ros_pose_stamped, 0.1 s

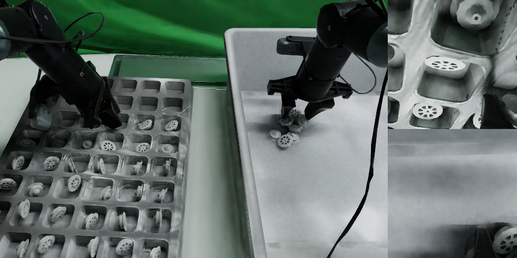R 504 -160 29, 17 6 -98, 2 -100 -5, 40. L 467 187 44, 11 -38 -92, 96 26 1, 25. Camera 29 33 509, 66 1 -75, 2 -100 1
right_pose: {position: {x: 0.5037, y: -0.1604, z: 0.0294}, orientation: {x: -0.996, y: -0.006, z: -0.084, w: 0.028}}
right_gripper: {position: 0.0403}
left_pose: {position: {x: 0.4670, y: 0.1872, z: 0.0442}, orientation: {x: 0.595, y: 0.778, z: -0.117, w: 0.162}}
left_gripper: {position: 0.0253}

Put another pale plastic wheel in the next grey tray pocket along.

right_gripper: {position: 0.0392}
left_pose: {position: {x: 0.4688, y: 0.1854, z: 0.0441}, orientation: {x: 0.595, y: 0.777, z: -0.114, w: 0.173}}
left_gripper: {position: 0.0038}
